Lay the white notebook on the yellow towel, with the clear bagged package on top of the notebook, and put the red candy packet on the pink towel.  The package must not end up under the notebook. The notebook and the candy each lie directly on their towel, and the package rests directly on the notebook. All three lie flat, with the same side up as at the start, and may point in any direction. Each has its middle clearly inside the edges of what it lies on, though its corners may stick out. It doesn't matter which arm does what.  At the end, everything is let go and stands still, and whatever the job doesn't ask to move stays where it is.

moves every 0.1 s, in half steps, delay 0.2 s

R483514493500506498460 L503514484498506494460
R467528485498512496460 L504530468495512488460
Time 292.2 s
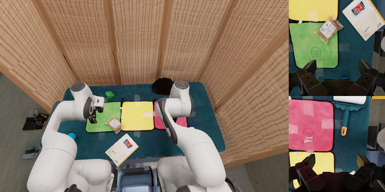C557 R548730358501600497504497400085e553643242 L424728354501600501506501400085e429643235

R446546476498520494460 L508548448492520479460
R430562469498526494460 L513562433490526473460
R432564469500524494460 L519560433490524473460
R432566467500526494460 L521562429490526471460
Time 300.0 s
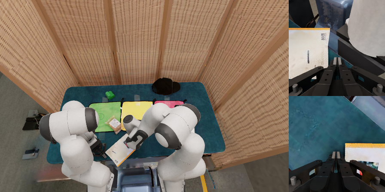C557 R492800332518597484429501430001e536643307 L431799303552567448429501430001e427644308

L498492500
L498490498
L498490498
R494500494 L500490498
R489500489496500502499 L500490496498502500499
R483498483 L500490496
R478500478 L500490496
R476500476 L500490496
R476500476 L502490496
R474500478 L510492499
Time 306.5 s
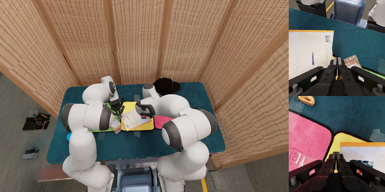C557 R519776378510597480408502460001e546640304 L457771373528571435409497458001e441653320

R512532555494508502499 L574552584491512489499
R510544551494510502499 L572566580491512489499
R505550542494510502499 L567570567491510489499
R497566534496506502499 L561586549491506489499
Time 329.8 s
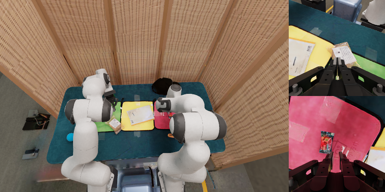C557 R551779392499600501411500455003e554640304 L441770386530568433415487449001e435662331

R409490457514446499500 L489512489502450524499
R411490457514446499500 L491512489502450526499
R413490457514446499500 L491512489502450526499
R413490459514446499499 L493512487504452526499
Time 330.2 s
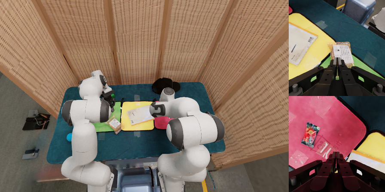C557 R536779386498600505426502433001e550638299 L438771386536571439431476432001e434659328

R413490459514446499499 L493510487504452526499
R413492461514444499499 L493510487504450526499
R413492461514444499499 L491510487502450526499
R413492461514446499499 L491510487502450526499
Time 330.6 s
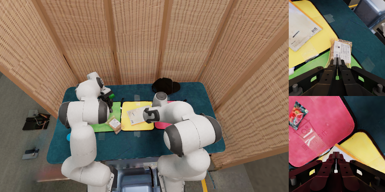C557 R522779380496600508447505415001e547638295 L436772385539575447451468419001e433655324

R413492461514446499499 L489512487502450528499
R413492463514446499499 L491512489502450528499
R413492463514446499499 L491512489502450526499
R413492463514444499499 L491512489504450526499
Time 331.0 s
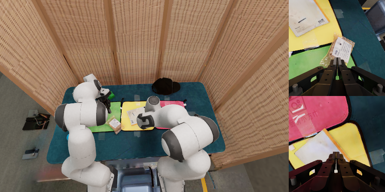C557 R508779375494599512472510404001e544637293 L433773384540580454476461411001e433651319

R413494463514444501499 L491512489504450526499
R413494463514446501499 L489512487504450526499
R413496463512446501499 L491512487502450526499
R410498465512446501499 L491514487502450526499
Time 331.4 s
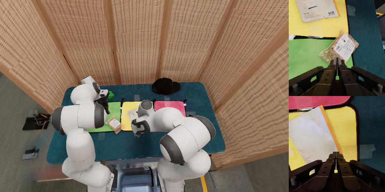C557 R493778369490598515503515401001e541637291 L430775383538585463505459409001e432648314

R408500465512444501499 L489516487502452526499
R406502467512444501499 L489516489502452526499
R402504469512444501499 L489518489502452526499
R400504472510444501499 L489518489502452528499
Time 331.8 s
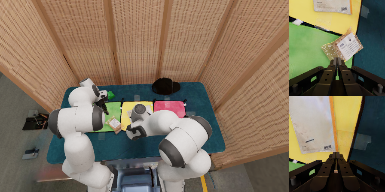C557 R482777363486598516526519406001e540637290 L428777382535589470528459413001e432646311

R400508474510444503499 L491520489502454528499
R405510477508448503499 L491518489502460526499
R423512482508458503499 L493516489502468522499
R435516487506466502499 L493514491502474520499
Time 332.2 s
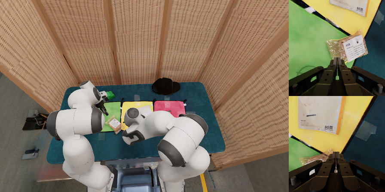C557 R468777357482597517553524419001e537638293 L427780382530592477553463424001e433644308

R445520490504470504499 L493512491503476518499
R452522494504476504499 L492510493503480516499
R458520497504478504499 L492508493503482516499
R464518497502482504499 L492506493503486514499
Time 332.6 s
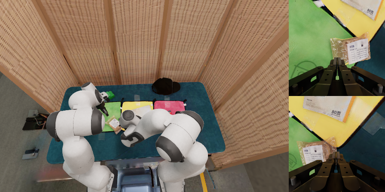C557 R461779355480597516564525428001e536640297 L427781382527594479564466431001e433644307

R472520500502486504499 L494506494503488512499
R478520502502486502499 L494506494503490510499
R482522505504486502499 L492506495503490510499
R484524503504488504499 L492506495503490510499
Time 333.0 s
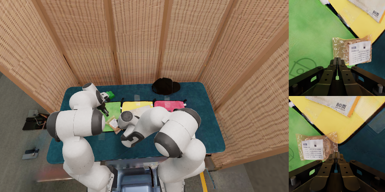C557 R459781354479597515569526433001e534641301 L427782381525595480569468435001e434644307

R484522503502490504499 L492506495503492510499
R484516501500494504499 L492504495503496510499
R484510501 L494504496503498508499
R484504505 L494504496505498508499
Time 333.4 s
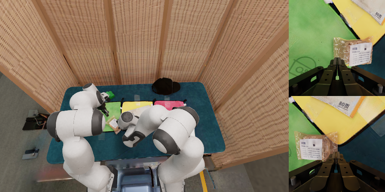C557 R459784354478597515572526436001e534642303 L427782381524595480572469438001e434644307

R486502505 L492502495506498506499
R486502503 L494502494504500504499
R490504503 L498500494
R494504502
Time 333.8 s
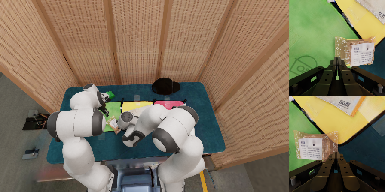C557 R458784355478596515572527436001e533642304 L426783381522596482573472438001e434643306

R498504502
hold
hold
hold
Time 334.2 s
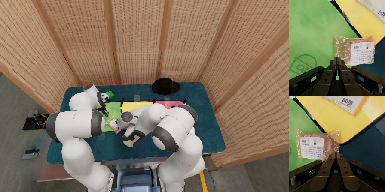C557 R457785355477596515573527437001e533643305 L426783381521596482573472437001e434643305

hold
hold
hold
hold
